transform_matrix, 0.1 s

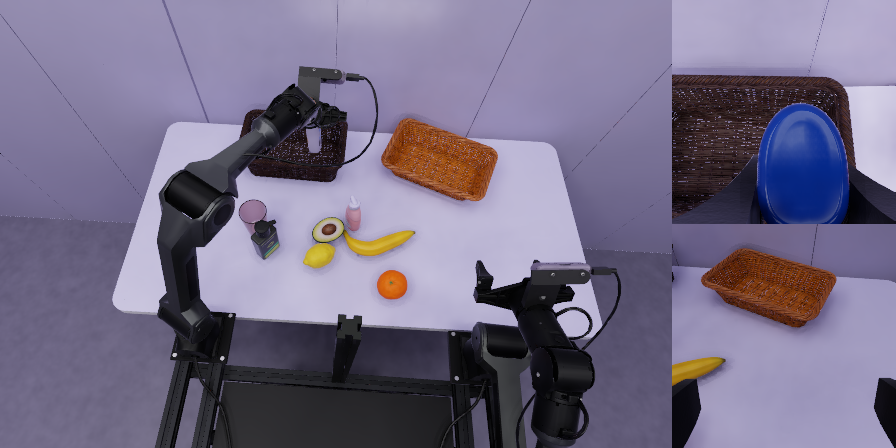R 116 -301 267, 88 5 -48, 8 -100 4, 100. L 479 104 242, 62 1 -79, -1 -100 -2, 34. Camera -185 19 953, 47 1 -88, 7 -100 2
right matrix: 0.475 0.075 0.877 0.116 0.071 -0.996 0.047 -0.301 0.877 0.040 -0.479 0.267; gripper: 0.100
left matrix: 0.787 -0.009 0.617 0.479 -0.019 -1.000 0.009 0.104 0.617 -0.019 -0.787 0.242; gripper: 0.034

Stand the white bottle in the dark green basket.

left matrix: 0.785 0.066 0.616 0.523 0.041 -0.998 0.055 0.144 0.618 -0.018 -0.786 0.188; gripper: 0.000
